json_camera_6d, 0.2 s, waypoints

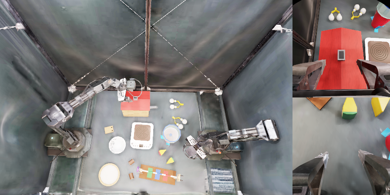R 263 364 1117, -46 62 64, -54 -76 35, 51. L -97 -12 1128, 56 37 74, -1 90 -44, 69. Camera 1233, 2 -43 -90
{"right": {"position": [0.263, 0.364, 1.117], "rotation": [-0.705, 0.184, -0.685, -0.542, -0.763, 0.352], "gripper": 0.051}, "left": {"position": [-0.097, -0.012, 1.128], "rotation": [0.828, -0.237, -0.508, -0.014, 0.898, -0.441], "gripper": 0.069}}

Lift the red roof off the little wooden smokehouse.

{"right": {"position": [0.260, 0.364, 1.106], "rotation": [-0.703, 0.187, -0.686, -0.544, -0.763, 0.350], "gripper": 0.050}, "left": {"position": [-0.090, -0.007, 1.138], "rotation": [0.830, -0.236, -0.506, -0.012, 0.899, -0.438], "gripper": 0.050}}
